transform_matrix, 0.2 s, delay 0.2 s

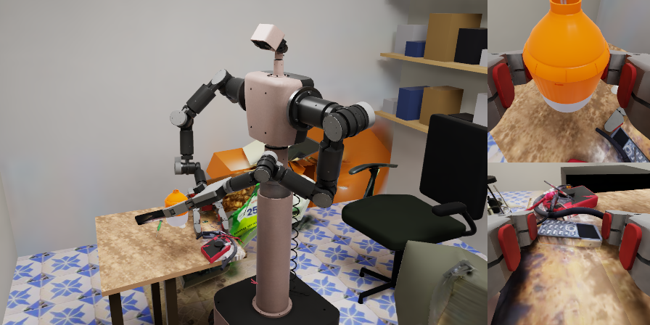R 292 -36 21, 29 89 -34, 95 -32 -2, 97. L 458 -42 174, 51 -72 -47, -83 -56 -3, 73. Base. Camera 1027 1384 912, -50 -80 -34, -85 53 0
right matrix: 0.131 0.947 0.293 0.292 0.317 -0.320 0.893 -0.036 0.939 -0.024 -0.342 0.021; gripper: 0.097
left matrix: 0.240 -0.827 0.508 0.458 -0.405 -0.561 -0.722 -0.042 0.882 -0.032 -0.469 0.174; gripper: 0.073
base: 0.000 0.000 0.000

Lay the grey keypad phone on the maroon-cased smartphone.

right matrix: 0.133 0.947 0.293 0.294 0.316 -0.320 0.893 -0.037 0.939 -0.026 -0.342 0.021; gripper: 0.094
left matrix: 0.239 -0.828 0.508 0.458 -0.403 -0.560 -0.723 -0.042 0.883 -0.032 -0.467 0.175; gripper: 0.072
